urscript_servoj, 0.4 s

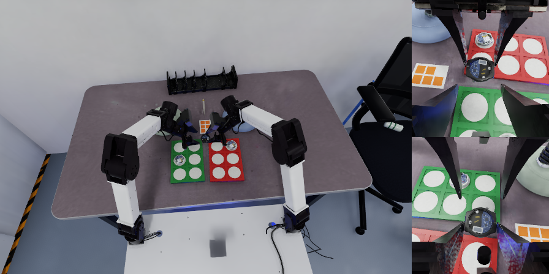R joints 25 122 96 -45 -40 -63, 381 -2 89, -6 69 -72, 100 8 0, 46. L joints -20 111 82 -38 39 57, 378 55 99, 5 -70 -71, -100 -10 2, 61. Camera -169 34 919, 55 -2 -83, -6 -100 -1
servoj([0.4290, 2.1307, 1.6768, -0.7867, -0.6961, -1.1057]) # right
rq_move(122) # right
servoj([-0.3428, 1.9428, 1.4355, -0.6662, 0.6825, 1.0005]) # left
rq_move(79) # left

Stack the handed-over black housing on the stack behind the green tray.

servoj([0.4314, 2.1420, 1.6973, -0.7951, -0.6961, -1.1051]) # right
rq_move(158) # right
servoj([-0.3552, 1.9467, 1.4399, -0.6548, 0.6748, 0.9839]) # left
rq_move(77) # left
